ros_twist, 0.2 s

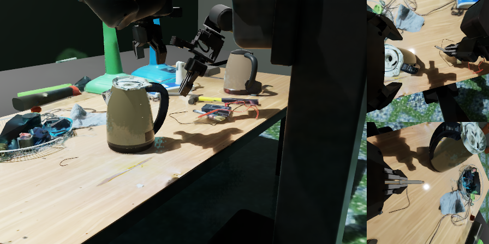R 270 -31 125, 25 42 -87, 80 -60 -6, 12. L 260 156 250, -1 -11 -99, -96 26 -2, 106. Camera -443 951 436, 55 -76 -33, -81 -59 0

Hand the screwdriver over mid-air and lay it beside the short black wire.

right_twist: {linear: {x: 0.092, y: 0.117, z: 0.158}, angular: {x: 0.23, y: -0.08, z: 0.92}}
right_gripper: {position: 0.000}
left_twist: {linear: {x: 0.074, y: 0.027, z: 0.105}, angular: {x: -0.59, y: 0.00, z: 0.49}}
left_gripper: {position: 0.107}
